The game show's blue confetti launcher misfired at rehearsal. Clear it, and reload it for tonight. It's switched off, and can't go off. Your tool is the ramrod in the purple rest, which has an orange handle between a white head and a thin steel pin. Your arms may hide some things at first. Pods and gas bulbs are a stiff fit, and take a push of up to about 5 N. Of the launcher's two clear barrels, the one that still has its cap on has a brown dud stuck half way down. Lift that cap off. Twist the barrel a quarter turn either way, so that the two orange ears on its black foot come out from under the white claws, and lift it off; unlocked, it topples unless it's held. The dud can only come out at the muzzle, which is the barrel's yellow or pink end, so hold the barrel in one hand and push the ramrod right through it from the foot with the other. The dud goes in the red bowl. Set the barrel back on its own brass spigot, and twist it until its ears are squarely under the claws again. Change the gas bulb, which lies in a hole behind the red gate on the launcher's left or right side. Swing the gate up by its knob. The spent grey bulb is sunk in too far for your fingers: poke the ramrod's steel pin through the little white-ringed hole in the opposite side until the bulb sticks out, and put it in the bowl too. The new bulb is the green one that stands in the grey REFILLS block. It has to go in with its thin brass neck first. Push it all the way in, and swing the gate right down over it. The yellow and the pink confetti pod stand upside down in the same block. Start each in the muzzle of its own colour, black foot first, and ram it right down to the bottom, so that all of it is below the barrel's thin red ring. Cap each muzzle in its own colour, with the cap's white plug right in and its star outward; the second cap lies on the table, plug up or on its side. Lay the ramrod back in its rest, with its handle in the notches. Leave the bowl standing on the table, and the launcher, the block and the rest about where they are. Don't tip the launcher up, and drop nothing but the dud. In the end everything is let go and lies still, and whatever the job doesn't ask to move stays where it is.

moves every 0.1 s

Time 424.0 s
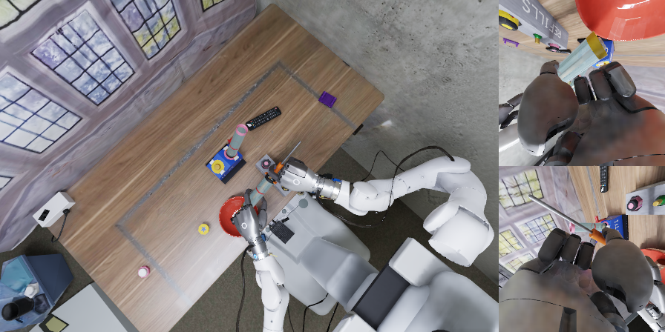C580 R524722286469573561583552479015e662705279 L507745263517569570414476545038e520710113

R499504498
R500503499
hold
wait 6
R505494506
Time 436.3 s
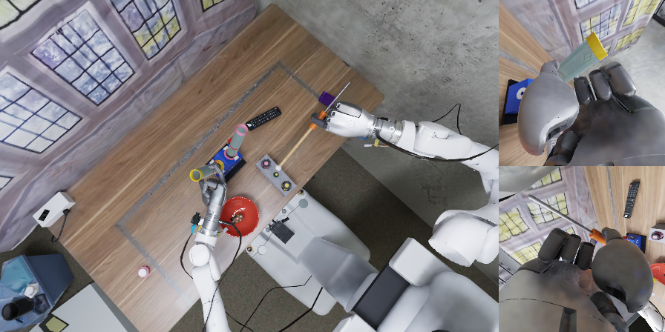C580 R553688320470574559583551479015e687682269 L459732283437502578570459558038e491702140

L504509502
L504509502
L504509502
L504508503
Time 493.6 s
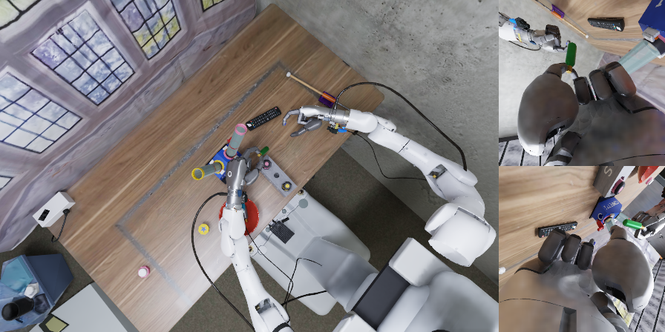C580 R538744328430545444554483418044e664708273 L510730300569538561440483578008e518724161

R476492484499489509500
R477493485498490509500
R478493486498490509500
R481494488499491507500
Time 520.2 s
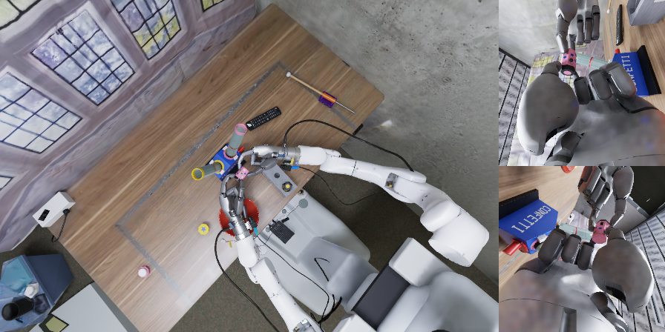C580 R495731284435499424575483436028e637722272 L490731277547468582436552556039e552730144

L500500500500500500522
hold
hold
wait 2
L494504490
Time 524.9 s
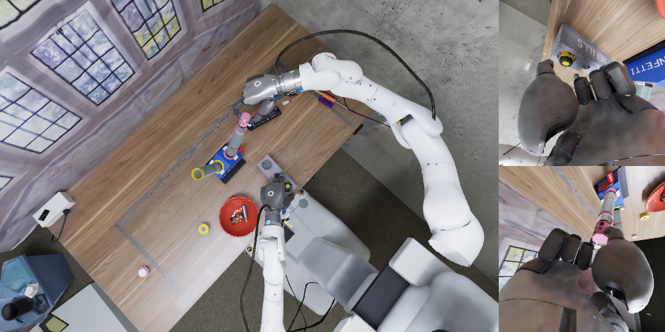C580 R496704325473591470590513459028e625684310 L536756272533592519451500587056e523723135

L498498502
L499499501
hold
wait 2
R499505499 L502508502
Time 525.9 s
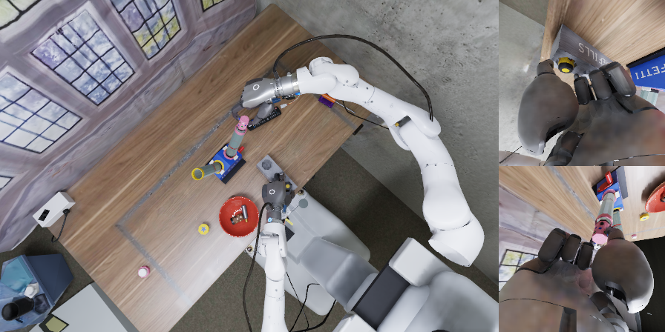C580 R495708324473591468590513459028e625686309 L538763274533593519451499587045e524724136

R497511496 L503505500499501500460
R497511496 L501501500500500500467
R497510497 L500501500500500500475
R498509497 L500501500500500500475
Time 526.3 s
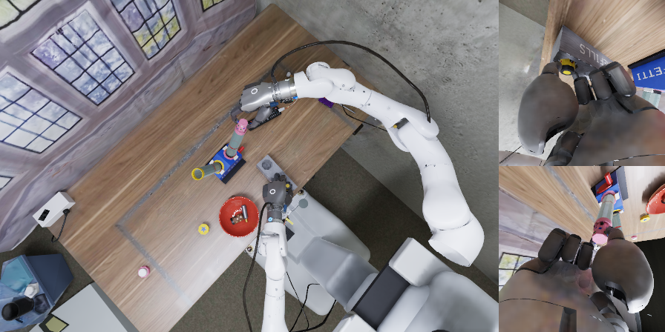C580 R494712323473591468590513459028e624687308 L538763274533593519452499587028e524724137

R498507498 L500501499500500500475
R499507498 L501493499
R499508498 L501485499
R500507498 L499480500
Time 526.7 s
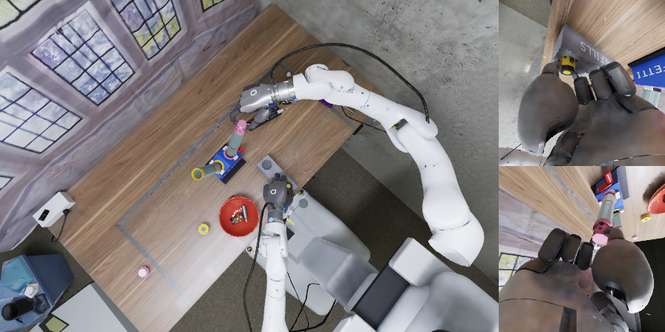C580 R493713322472591468590514459028e624688308 L539760273533593518452500588028e524724137

R501506499 L498480501
R501505499 L498482502
R501503500 L498485502
R501503500 L498489502
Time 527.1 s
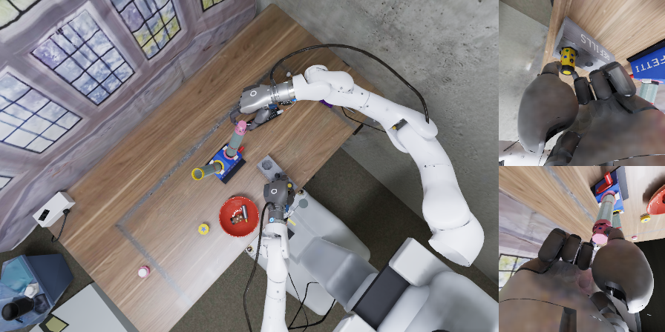C580 R493714322472591468590513459028e624688308 L539755273533593518452500588028e523724137

R501503500 L498491501
R501503500 L498490501
R501502500 L498489501
L498489502
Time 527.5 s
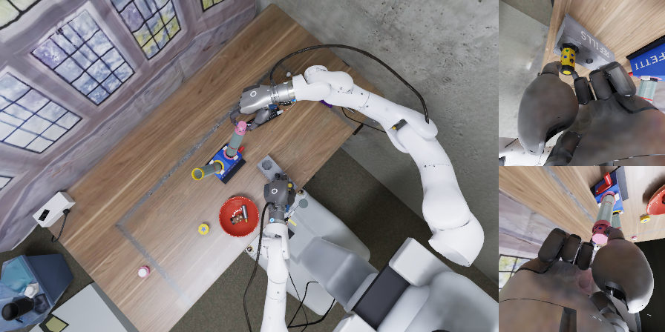C580 R493714322472591468590513459028e624689308 L539752273533593518452500588028e523724138

L498491502
L497494502
L497496501
L498497501
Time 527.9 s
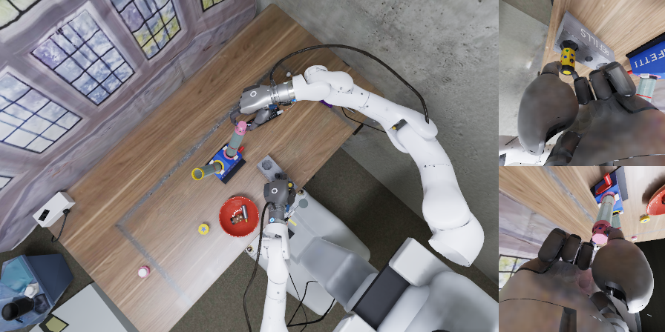C580 R493715322473591468590513459028e624689308 L539751273533593518452500588028e523724138

L498497501
L498498501
L498498501
L499498501
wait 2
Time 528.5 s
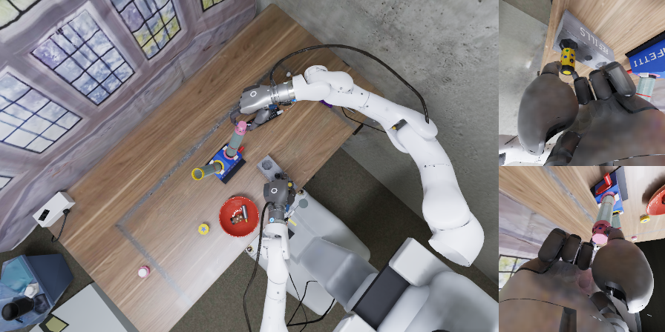C580 R493715322473591468590513459028e624689308 L539750274533593519452500588028e522724138

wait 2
R500500500500500500529 L496497500502501505490
R500500500500500500529 L492494500504501509490
R500500500500500500522 L490491500507502514490
R498497499 L490490499508503516490
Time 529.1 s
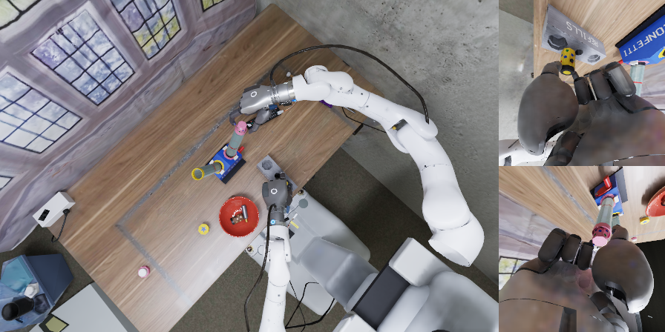C580 R494716322473591468590512459051e624688308 L534747275518595525453485587028e521722136

R502484504 L491490498508503517490
R506472508 L491491497508503518490
R505468506495503502505 L493492497508503517490
R502472499489505504505 L493494496507503516490
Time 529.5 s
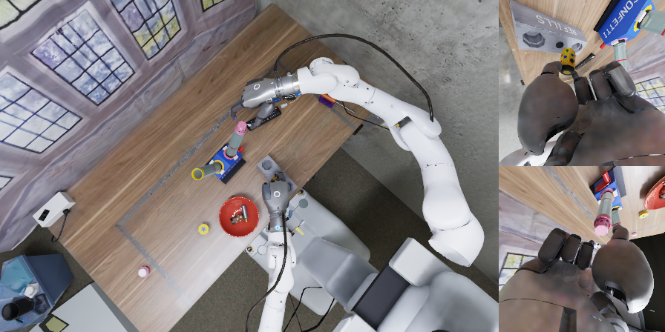C580 R495707324471588463589511456054e626687308 L527740275494592538463463585028e518720132

R500486490485506503500 L493495496507503517490
R498496487483507503500 L492495496507503517490
R496499484482507502500 L493496496507503516490
R497499482482507501500 L492495496507503517490
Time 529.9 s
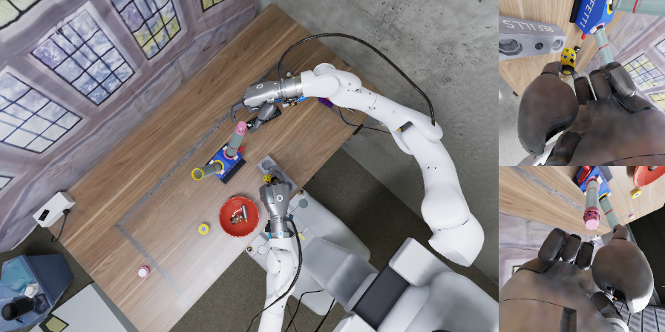C580 R495705319464577447584501445055e629690306 L522735276472582549477445580028e516717128

R496497481482506500500 L492496496507503517490
R496497480481505500500 L492497496507503516490
R495497480481505499500 L490498496507503516490
R495497480481505498500 L489498497507502517490
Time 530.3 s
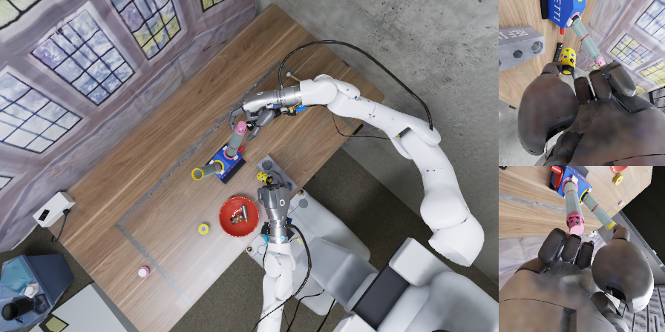C580 R493704312461561431579484441055e630694304 L516729276454566560496431572028e514714124

R495495479481504498500 L489498497507502517490
R495495480482504498500 L490498497507502516490
R495496481482504497500 L489498497506502517490
R496496480481503496500 L488498497506502517490
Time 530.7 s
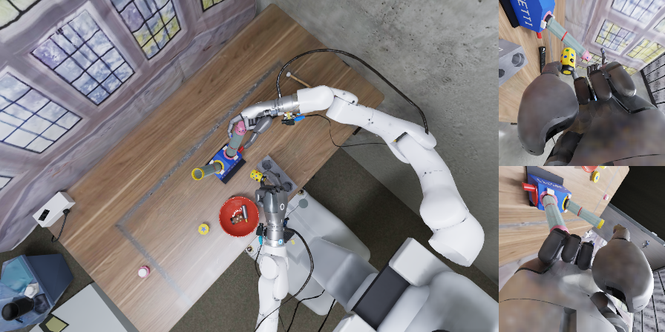C580 R492703304459542419574464443055e629698301 L511724276441544568517425564028e513713123

R496496481481502496500 L488497498507502517490
R495495482482502496500 L486496498508502517490
R495495484483502495500 L486495499508502517490
R496495485485501495500 L484494500507502517490
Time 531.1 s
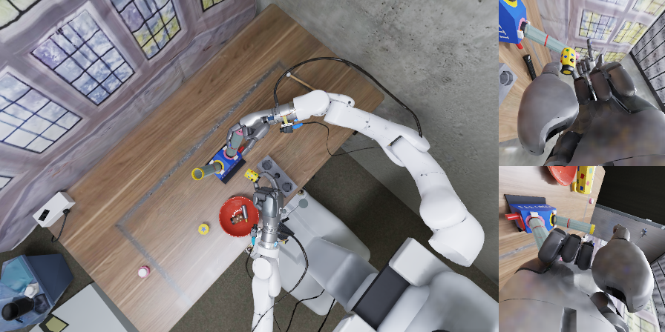C580 R490703297459524412569445453055e626701300 L506721275436520574538425554028e512712123

R496495489487500496500 L483493501508502518490
R496493491489500497500 L482490501508501518490
R497495493490500497500 L482491501508501518490
R497495494492500497500 L483489501509502518490
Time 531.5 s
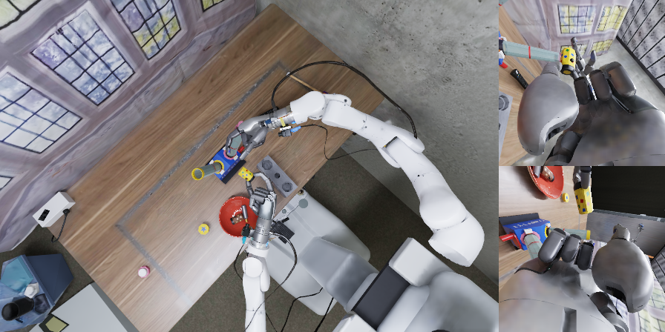C580 R490702292461512409566434463055e623702299 L500716275436494576558431544028e511713126

R497495496493500498500 L482490502509501517490
R497495496494500498500 L481490502508501517490
R498496498497500499500 L488495501505501510490
R498496500 L488495501504500509490
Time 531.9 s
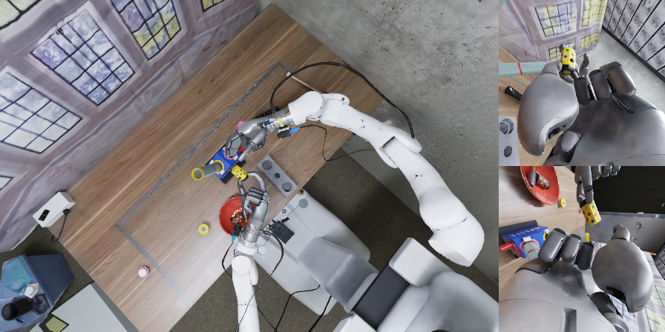C580 R489701291461507408564430468055e621703299 L495712276440475576571440536028e509714131

R499497501 L491494501505501511490
R499497501 L491496501504501508490
R499497500 L492497501503500507490
R499497500 L494497501503500507490
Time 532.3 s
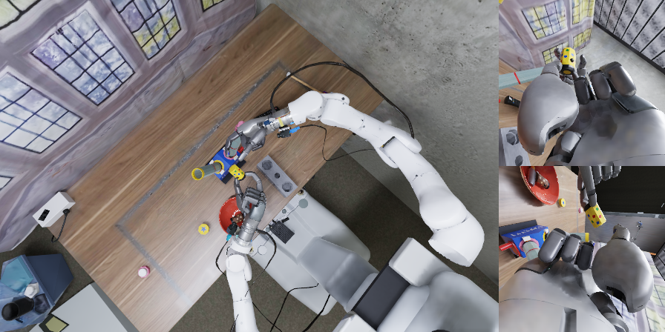C580 R489701291461507408564430468055e621703299 L493710276445464575578447532028e508715135

R499498500 L494497501503500506490
L493497501502501506490
L494496501503501507490
L495497501502500505490
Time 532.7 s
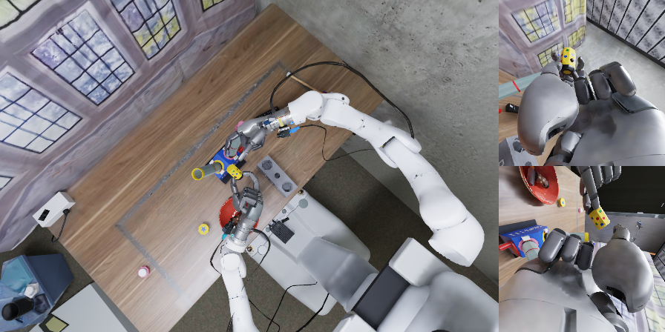C580 R489701291461507408564430468055e621703299 L491708276449456574583452529028e507715138

L496499501501500503490
L496499500501501504490
L497499500501501503490
L498500500
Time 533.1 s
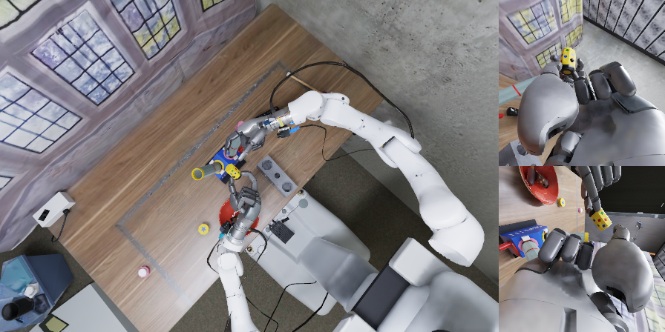C580 R489701291461507408564430468055e621703299 L489707276451453573585455528028e506715139

hold
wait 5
R498500493
R496500486499500500500
R498500487
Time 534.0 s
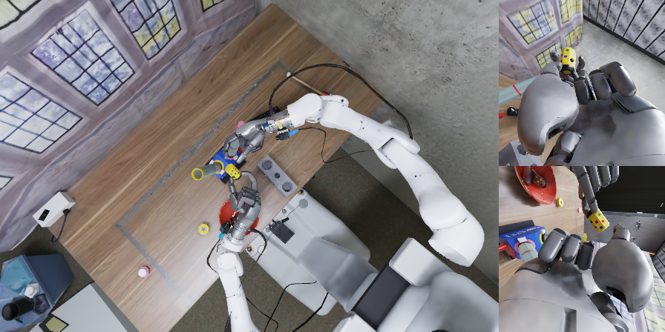C580 R488700288461506408564431468055e620703298 L489708276451453574585455528028e506715139

R498503489
R497503490
R498503491
R498503491
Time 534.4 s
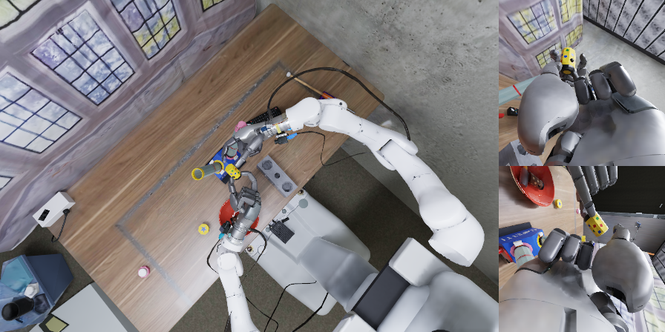C580 R486700286461506408564431468055e619705297 L489708276451453574585455528028e506715139

R498504492
R498503492
R499504493
R498503492
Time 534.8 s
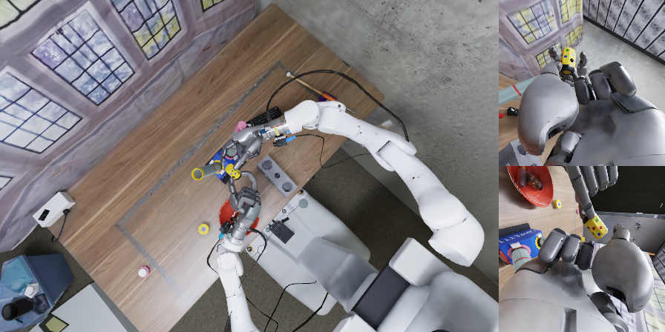C580 R485700283461506408564431468055e618705297 L489708276451453574585455528028e506715139

R498503491
R498504491
R500503495500500499460
R501503497500500499460
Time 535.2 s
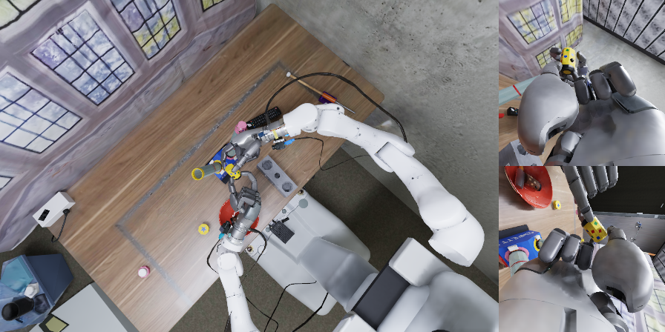C580 R485700281461506408564430468031e618706296 L489708276451453574585455528028e506715139

R501503498500500500467
R501503499500500500475
R501503499500500499475
R500503499500500499475
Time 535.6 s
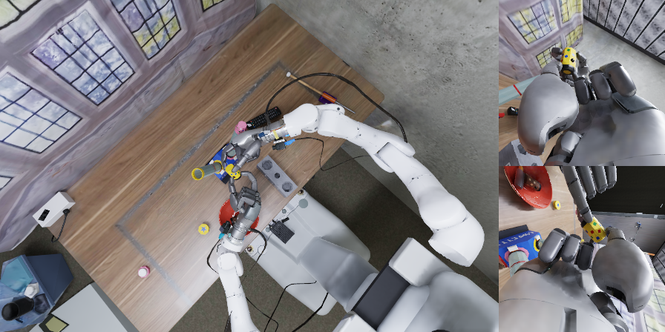C580 R485700281461506408564431468028e618706296 L489708276451453574585455528027e506715139

R500503499
R500503499
R500502499
R500502499
R500502499
R500502500
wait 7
L500499500501500500530
L500499500501500500530
L500499501500500500523
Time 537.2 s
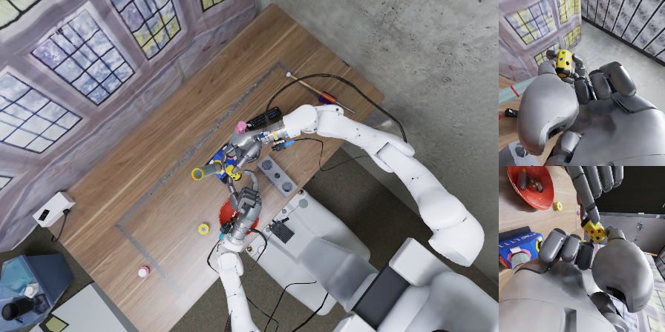C580 R485702281461507408563429468028e618706296 L490707276451452573585455527050e506715140

R500496501 L499504502
R500495502 L498503500
R500496501 L498503500
R500497500 L498502500
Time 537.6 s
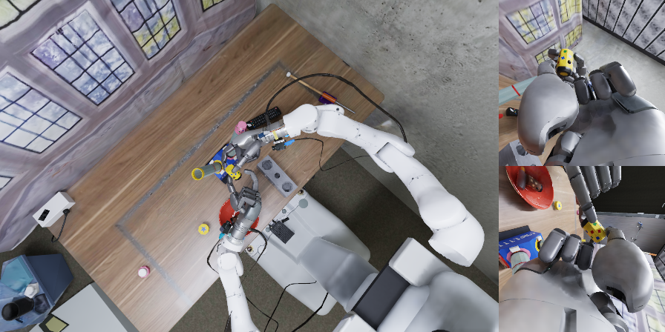C580 R485702281461507408564430468028e618706296 L490707276451453573585455528051e506715139

R500498500 L504507492
L510511484
R498499504503499502490 L511517478499498497517
R496498508506499503490 L509521477497496493517
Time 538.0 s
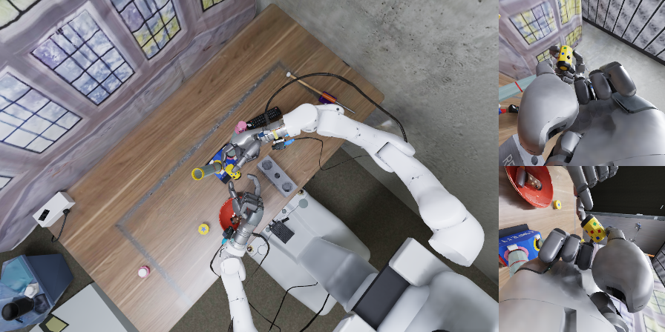C580 R484701282462508408565432467028e617706296 L491710271449453572584454530063e508715135

R485500505511498504490 L500520479496492489510
R476501497515497505490 L494519481495490485500
R472500491517496506490 L491518481494489484500
R472500490518496506490 L491518481494489484500
